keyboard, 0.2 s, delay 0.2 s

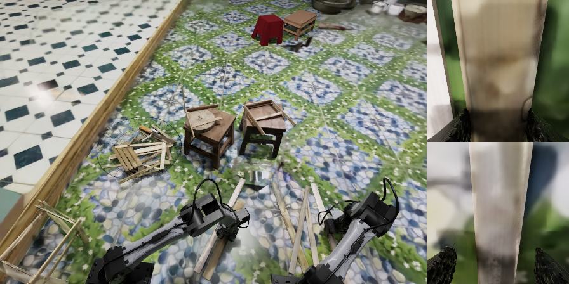R 661 1110 342, 0 100 -1, 100 0 0, 62. L 101 1122 319, -1 100 0, 89 1 -46, 43. Camera 843, 3 76 65, 100 -3 0

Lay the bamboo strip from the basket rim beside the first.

R> f2 x1 L> x13
